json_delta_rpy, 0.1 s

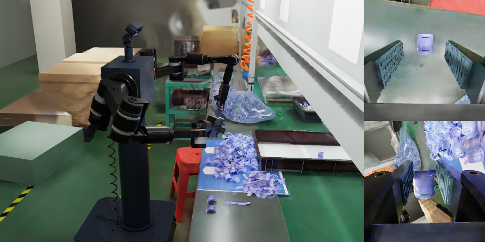R 500 -3 180, 25 90 -36, -34 -27 -90, 29. L 466 474 79, -20 -3 -98, -16 99 0, 52. Base. Camera 539 -1769 856, -12 93 -34, 99 13 0

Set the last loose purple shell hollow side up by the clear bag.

{"right": {"grip": 0.22}, "left": {"grip": 0.63}}
